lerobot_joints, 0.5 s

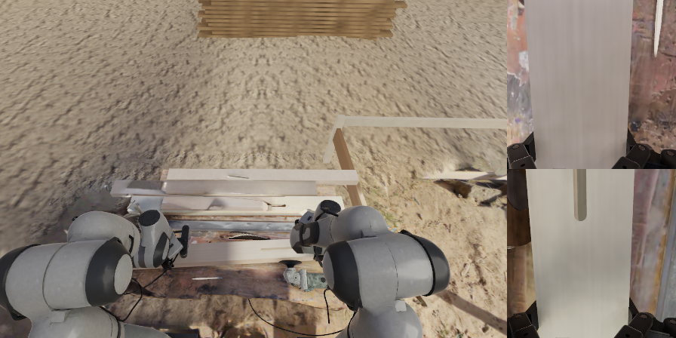R joints 31 8 -27 -154 8 160 -99, 402 -292 37, -1 0 -100, 100 8 -1, 84. L joints -7 1 9 -165 2 166 86, 353 317 39, -1 0 -100, -100 -8 1, 84. Camera -53 -33 1150, 63 1 -78, 3 -100 1
{"right_j1.pos": 30.8, "right_j2.pos": 7.7, "right_j3.pos": -27.1, "right_j4.pos": -154.4, "right_j5.pos": 7.8, "right_j6.pos": 159.8, "right_j7.pos": -99.1, "right_grip.pos": 95, "left_j1.pos": -6.8, "left_j2.pos": 0.5, "left_j3.pos": 9.3, "left_j4.pos": -164.6, "left_j5.pos": 1.6, "left_j6.pos": 165.6, "left_j7.pos": 85.5, "left_grip.pos": 95}

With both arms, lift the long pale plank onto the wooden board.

{"right_j1.pos": 31.0, "right_j2.pos": 6.3, "right_j3.pos": -27.6, "right_j4.pos": -154.7, "right_j5.pos": 6.4, "right_j6.pos": 159.3, "right_j7.pos": -98.1, "right_grip.pos": 49, "left_j1.pos": -6.8, "left_j2.pos": -0.3, "left_j3.pos": 9.5, "left_j4.pos": -164.5, "left_j5.pos": 2.0, "left_j6.pos": 164.9, "left_j7.pos": 85.3, "left_grip.pos": 49}
